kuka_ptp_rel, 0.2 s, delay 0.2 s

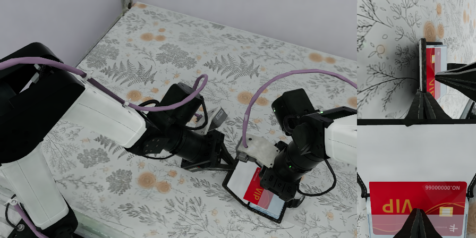R joints 41 113 77 -44 -10 -45, 282 -18 29, 1 26 -97, 100 -6 0, 0. L joints -26 93 33 15 34 -47, 285 63 49, 29 -76 -58, -4 -62 79, 3. Camera -119 -4 703, 56 26 -78, 42 -91 0

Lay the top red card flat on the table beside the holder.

R: PTP_REL {A1 -0.49, A2 -1.93, A3 0.53, A4 -0.72, A5 -2.04, A6 0.07}
R: GRIP(78.1)
L: PTP_REL {A1 0.16, A2 0.04, A3 -0.09, A4 0.03, A5 0.09, A6 0.15}
L: GRIP(0.0)
